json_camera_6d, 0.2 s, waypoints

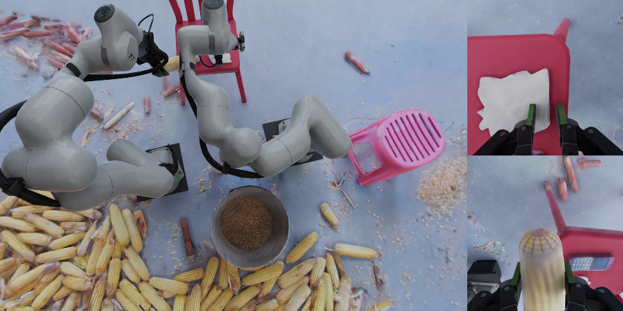R -281 -357 1082, 25 14 96, -23 -95 20, 52. L -66 -428 1201, 0 21 98, 9 97 -21, 31. Camera 1388, 0 -21 -98
{"right": {"position": [-0.281, -0.357, 1.082], "rotation": [-0.940, 0.272, 0.204, -0.232, -0.952, 0.202], "gripper": 0.052}, "left": {"position": [-0.066, -0.428, 1.201], "rotation": [0.996, -0.084, 0.017, 0.086, 0.974, -0.208], "gripper": 0.031}}

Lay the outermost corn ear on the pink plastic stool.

{"right": {"position": [-0.281, -0.357, 1.082], "rotation": [-0.940, 0.273, 0.203, -0.233, -0.951, 0.203], "gripper": 0.012}, "left": {"position": [-0.065, -0.430, 1.188], "rotation": [0.995, -0.088, 0.044, 0.095, 0.973, -0.210], "gripper": 0.070}}
